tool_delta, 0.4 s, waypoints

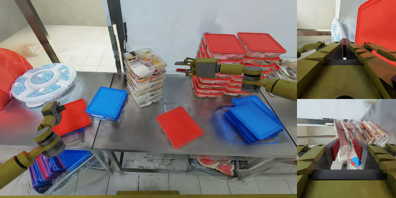R 170 486 662, -81 31 50, 27 95 -16, 34. L -532 647 519, -40 47 79, 22 88 -41, 0. Base. Head 0 49. Camera 810, 0 76 65, 100 0 0

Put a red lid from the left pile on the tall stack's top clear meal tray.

R500500500500500500501 L500500500500500500500 B520500502 E500500
